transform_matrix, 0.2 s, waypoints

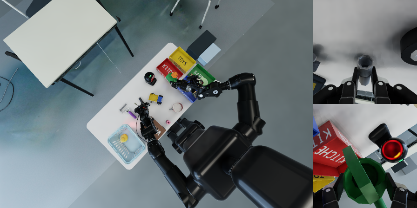R 481 -233 159, 79 8 -60, 28 84 47, 69. L 548 87 22, 54 -26 -80, 20 96 -17, 23. Camera 385 66 1047, 7 -7 -100, -71 -71 0
right matrix: -0.541 0.280 0.793 0.481 0.545 0.835 0.077 -0.233 -0.640 0.474 -0.604 0.159; gripper: 0.069
left matrix: -0.820 0.202 0.536 0.548 0.070 0.964 -0.256 0.087 -0.569 -0.172 -0.804 0.022; gripper: 0.023

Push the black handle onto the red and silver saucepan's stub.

right matrix: -0.489 0.395 0.777 0.475 0.674 0.737 0.050 -0.253 -0.553 0.549 -0.627 0.161; gripper: 0.027
left matrix: -0.820 0.202 0.536 0.548 0.070 0.964 -0.256 0.088 -0.569 -0.172 -0.804 0.022; gripper: 0.000
